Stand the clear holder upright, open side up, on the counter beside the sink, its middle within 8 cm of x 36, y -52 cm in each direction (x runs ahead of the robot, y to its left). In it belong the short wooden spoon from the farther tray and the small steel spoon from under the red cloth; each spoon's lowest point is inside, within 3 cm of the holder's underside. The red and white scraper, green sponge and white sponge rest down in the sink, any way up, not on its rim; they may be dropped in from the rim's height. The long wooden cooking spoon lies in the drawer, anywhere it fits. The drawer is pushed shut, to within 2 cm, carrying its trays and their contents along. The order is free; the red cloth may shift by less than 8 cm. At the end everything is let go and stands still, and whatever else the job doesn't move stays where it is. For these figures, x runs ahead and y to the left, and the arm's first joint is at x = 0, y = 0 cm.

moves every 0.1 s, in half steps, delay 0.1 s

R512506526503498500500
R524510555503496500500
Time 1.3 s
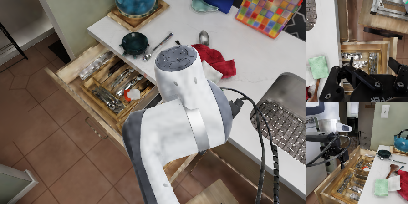C561 R522652305520598498429513431088e527559191

R535516578506494500500
R545518598506492500500
R550518607505492497500
R551516609505490497500
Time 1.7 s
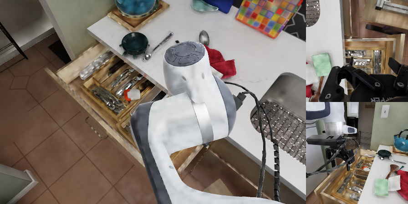C561 R526655313518598501430514430088e526558196

R550516610505490494500
R549514612507490495500
R547514610505490497500
R544514610505490497500
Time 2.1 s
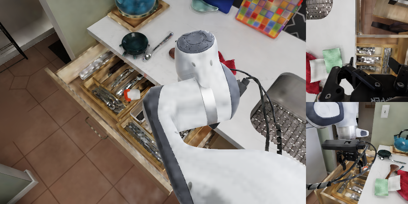C561 R533658328519598506433517428088e523556210

R543514609506492500500
R539516611506492500500
R537516607506492500500
R533514598504492501500
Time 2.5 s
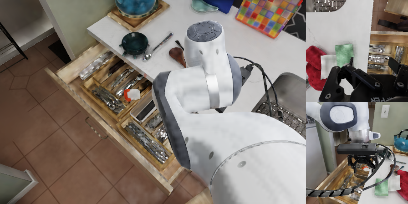C561 R540660341520598509435520426088e519557222

R528510586504492501500
R523508574504494501500
R520504562504494501500
R516502551503496500500
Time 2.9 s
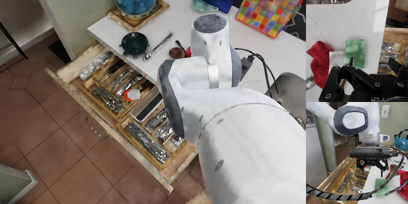C561 R543662349519598510437520425088e517558230

R514500544
R513498540504496501500
R512498537504496501500
R514498536504496501500
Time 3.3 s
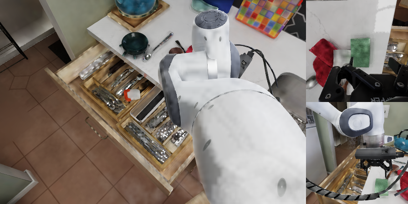C561 R544663354519597511438521424088e515559235

R514498536
R512498532
R509498526
R508498521
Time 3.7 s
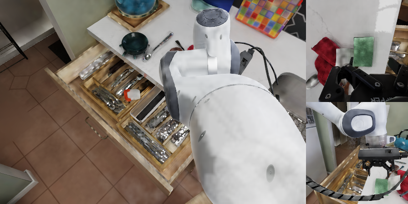C561 R545664356519597512439521424088e515560237

R508496518
R507496517
R507494517
R507496514
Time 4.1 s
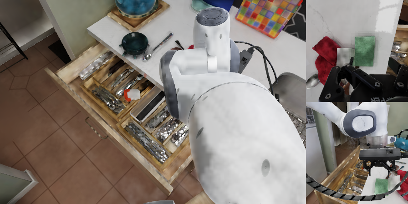C561 R545663358519597512439522424088e515560238

R506498508
R502500504
hold
hold
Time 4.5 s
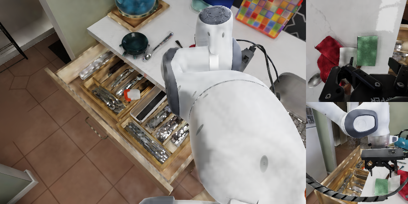C561 R546663359519597513439522424088e514560239

hold
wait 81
R506530505503500497500
R511558509502502494500
R515584516505502491500
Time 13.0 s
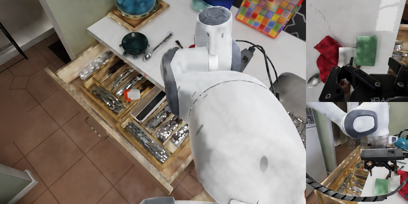C561 R546664358519597513439522424088e514561239

R518592521505504491500
R521592524504502493500
R521570524504502495500
R517548523
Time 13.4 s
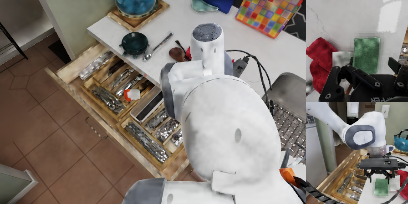C561 R548677359523597513439524424088e513563245

R511526521506502500460
R505512518506502500460
R504504517504502501460
R502504515504502501460
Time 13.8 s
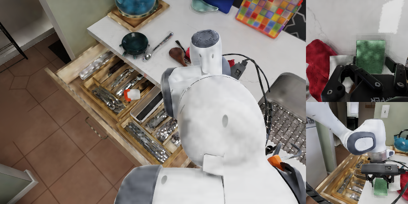C561 R549680359524596512439525424072e512564248

R502504515504502501460
R502504515504502501460
R502504515504500501460
R502504513504500501460
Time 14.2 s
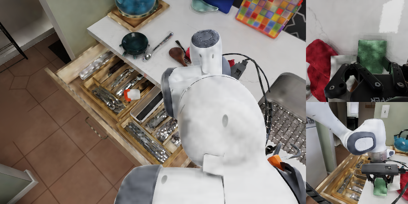C561 R549680360524596513439526425060e512564248

R501504508
R500504506
R499502502
hold
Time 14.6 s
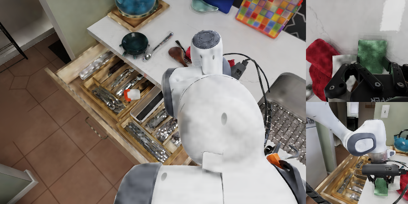C561 R549680361523596515439527426060e512564248

R500458500
R500412500
R500400497
R498398490
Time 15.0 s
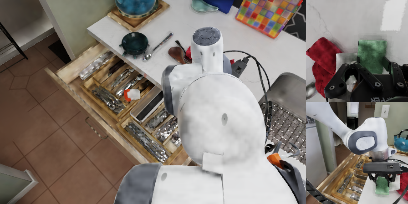C561 R550675364523596516438527426060e512564247

R497426482
R499454477
R501476477494498498490
R500488479493498496490
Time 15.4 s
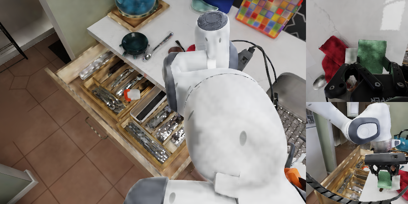C561 R549667364522596517438527427060e513562244

R500490484495498496490
R498490490
R498492493
R500496494
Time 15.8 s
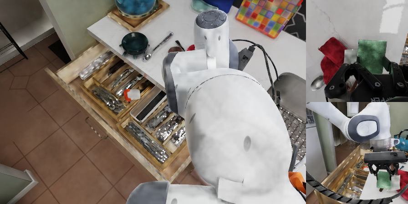C561 R549666362524596514440526425060e514562242

R501500496
R501502496
R500504497
R500504497
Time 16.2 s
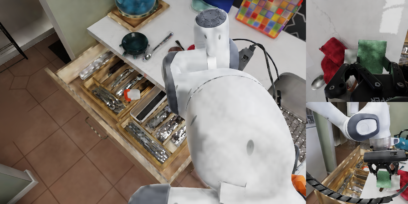C561 R549665361524596514439526425060e514561242

hold
hold
hold
hold
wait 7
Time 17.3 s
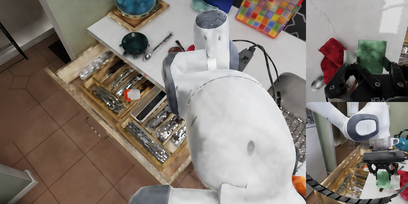C561 R549666361524596514439526425060e514561242

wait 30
R531502501496502499490
R561502500491506498490
R586502499490508496490
R602502502486510495490
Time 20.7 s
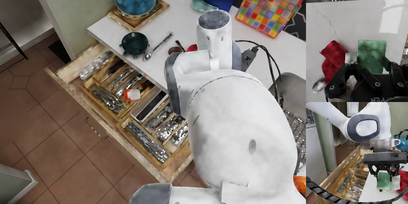C561 R555666360525596513438526426060e514562243

R605504504483510495490
R600504508483510495490
R594506511483510498490
R593506512483510498490
